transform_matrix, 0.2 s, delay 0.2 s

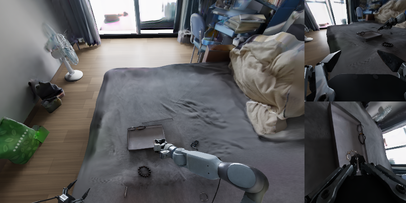R 619 15 98, 63 50 -59, 69 0 73, 5. L 301 442 154, 88 -39 -26, -39 -92 2, 101. Camera 151 24 1113, 64 2 -76, 3 -100 0
right matrix: -0.366 0.685 0.630 0.619 0.864 -0.001 0.503 0.015 0.345 0.728 -0.592 0.098; gripper: 0.005
left matrix: 0.249 -0.394 0.884 0.301 -0.083 -0.919 -0.386 0.442 0.965 0.023 -0.262 0.154; gripper: 0.101

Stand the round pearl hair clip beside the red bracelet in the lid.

right matrix: -0.583 0.481 0.655 0.682 0.793 0.161 0.588 0.043 0.177 0.862 -0.475 0.090; gripper: 0.000
